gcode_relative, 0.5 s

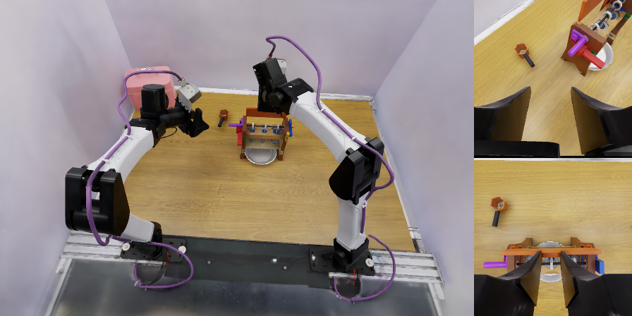R 453 -45 225, 76 1 -65, 1 -100 0, 28. L 389 181 203, 63 -68 -38, -73 -68 0, 58. Camera -171 36 843, 54 2 -84, 6 -100 2

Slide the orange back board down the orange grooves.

T1 G91 G1 X0.9 Y-0.3 Z-7.7 A0.0 B0.0 C0.0 S0.0
T2 G91 G1 X0.0 Y0.0 Z0.0 A0.0 B0.0 C0.0 S58.1
